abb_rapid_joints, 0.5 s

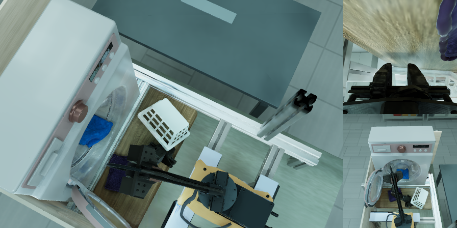R joints 16 40 46 -57 51 171, 177 -64 20, -19 -76 -62, 98 -20 -6, 23. Camera 86 94 1147, 11 -22 -97, -89 -46 0
MoveAbsJ [15.8,39.8,45.8,-56.7,51.5,171.1], vmax, fine, tool0;
g_MoveTo 23.4;

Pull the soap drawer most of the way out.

MoveAbsJ [16.6,32.0,48.9,-49.8,39.8,165.9], vmax, fine, tool0;
g_MoveTo 23.5;
